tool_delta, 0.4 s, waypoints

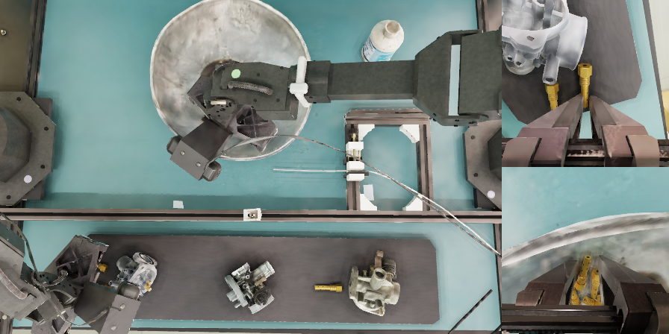R -32 774 215, 1 100 0, -80 1 59, 19. L -274 765 -61, 1 100 -1, -36 -1 -93, 5. Camera 793, 0 98 18, 100 0 0

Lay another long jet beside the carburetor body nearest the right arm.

R500500500500500500481 L500500500500500500495
